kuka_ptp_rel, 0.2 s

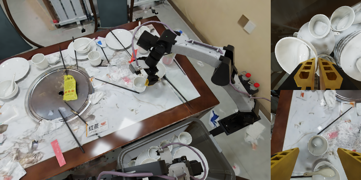R joints 39 141 138 -71 -25 -55, 376 3 429, -6 49 -87, 99 14 1, 92. L joints -102 124 67 -43 -8 -88, -43 78 241, 17 14 -97, -24 -96 -18, 6. Camera -9 201 1100, 43 -18 -88, -39 -92 0

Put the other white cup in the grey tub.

R: PTP_REL {A1 -0.05, A2 0.20, A3 0.37, A4 -0.19, A5 -0.01, A6 -0.02}
R: GRIP(92.5)
L: PTP_REL {A1 -0.03, A2 0.04, A3 0.14, A4 0.04, A5 -0.02, A6 0.01}
L: GRIP(0.0)
